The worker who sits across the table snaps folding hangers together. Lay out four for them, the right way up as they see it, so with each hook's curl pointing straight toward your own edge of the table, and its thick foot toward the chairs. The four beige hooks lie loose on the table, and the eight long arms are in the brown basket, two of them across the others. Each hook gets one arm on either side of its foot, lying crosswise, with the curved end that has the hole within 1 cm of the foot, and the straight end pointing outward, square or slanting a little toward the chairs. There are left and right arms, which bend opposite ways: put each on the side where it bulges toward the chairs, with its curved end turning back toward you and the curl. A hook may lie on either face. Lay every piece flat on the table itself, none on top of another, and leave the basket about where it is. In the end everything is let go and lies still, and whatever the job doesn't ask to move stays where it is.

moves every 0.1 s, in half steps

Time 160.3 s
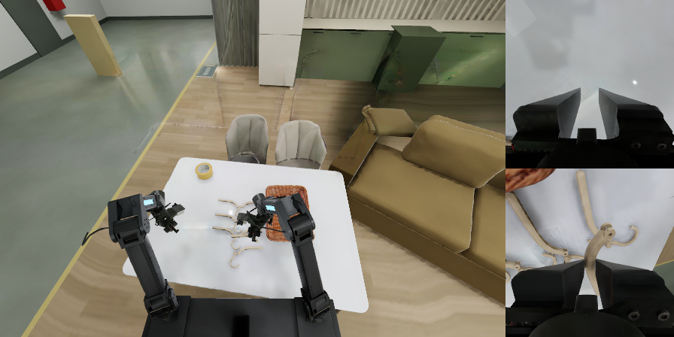C549 R494740353456588481481470407012 L397736359500600498422501563021

R420492497503510503490
R420498499503510503490
R419506500504512501490
R422510497504512501490
R426520500504510501490
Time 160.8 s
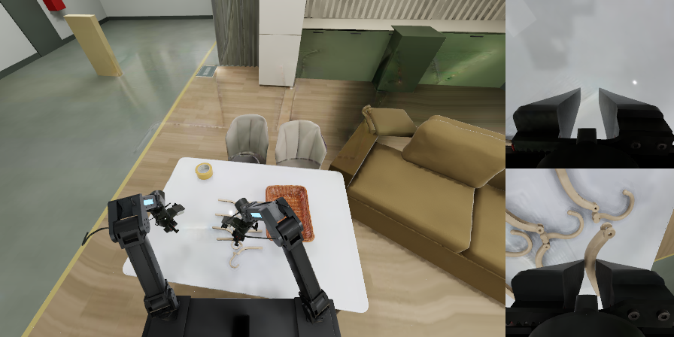C549 R476741349455587483475469408012 L397736359500600498422501563021

R429528503504510501490
R439532503504510499490
R457520506506508501490
R472522512506508501490
R482528514506506501490
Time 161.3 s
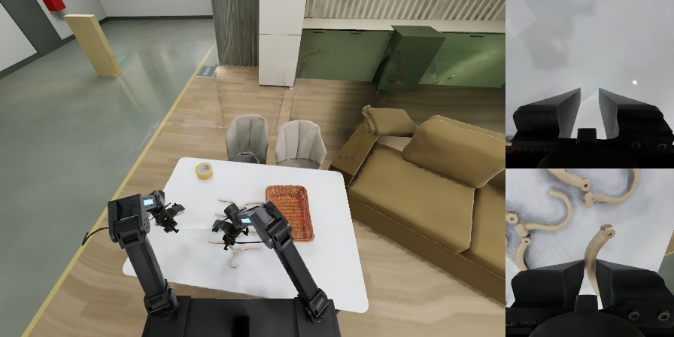C549 R467749348455588485470469410012 L397736359500600498422501563021

R484530513506506501490
R483524510506504501490
R484516513508504502490
R486514513506502501490
R488512514506502501490
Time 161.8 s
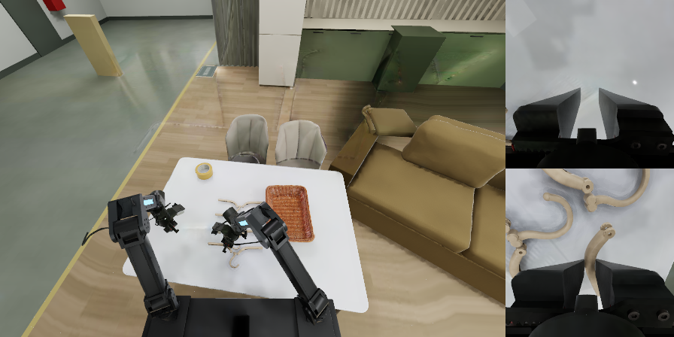C549 R465754347455588486468469411012 L397736359500600498422501563021

R489512512
R487510511506502501490
R487510511505502503490
R491504512505502503490
R493500513506502501490
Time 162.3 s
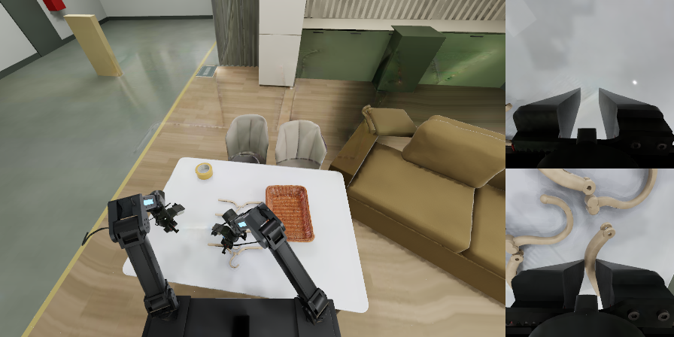C549 R464757347454588486467469411012 L397736359500600498422501563021

R493496513
R493496511
R493498511
R495498511
R496496509
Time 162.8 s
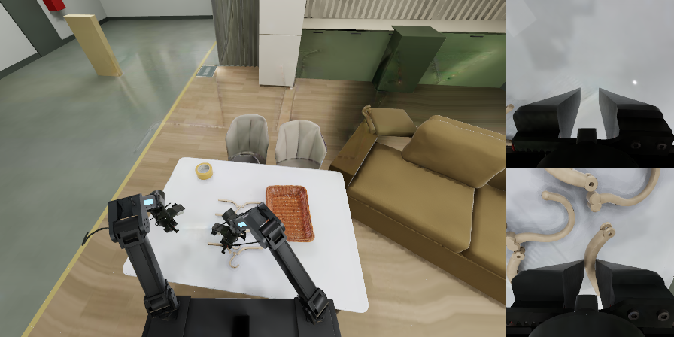C549 R463757348454588488466470411012 L397736359500600498422501563021

R497498505
R497498503
hold
hold
hold
R500506500
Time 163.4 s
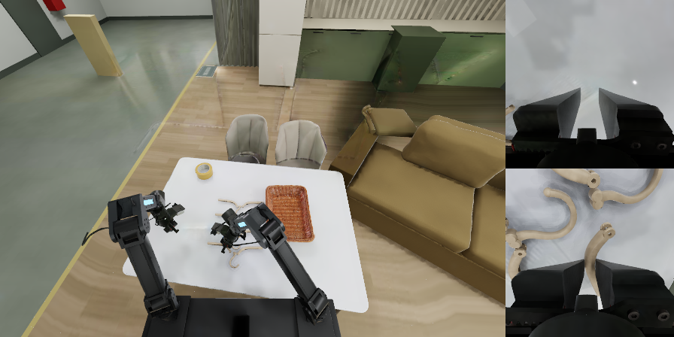C549 R463757349454588489466471410012 L397736359500600498422501563021

R500512502500502502490
R500516502500504500490
R502518500
R502518499500504500490
R502514499
